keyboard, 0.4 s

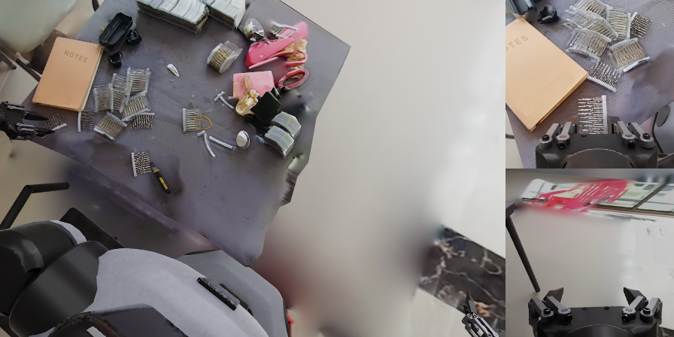R 497 870 -33, 19 58 79, 97 3 -25, 90. L -524 936 385, 39 89 25, 54 0 -84, 40. Camera 970, 0 96 28, 100 0 0

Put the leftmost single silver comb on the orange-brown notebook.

L> d1 r12 x12
